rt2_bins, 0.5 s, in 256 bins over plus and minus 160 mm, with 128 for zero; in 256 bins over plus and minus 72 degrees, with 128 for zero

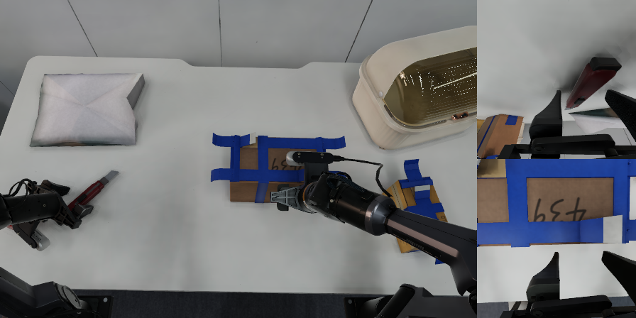R 241 -168 125, 30 -1 -95, -3 -100 0, 81. L 270 393 18, 40 -30 -87, 60 80 0, 79. Camera -8 -8 845, 43 -2 -90, -1 -100 2

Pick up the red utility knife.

0 128 128 128 128 128 128 50 128 129 126 129 129 128 63
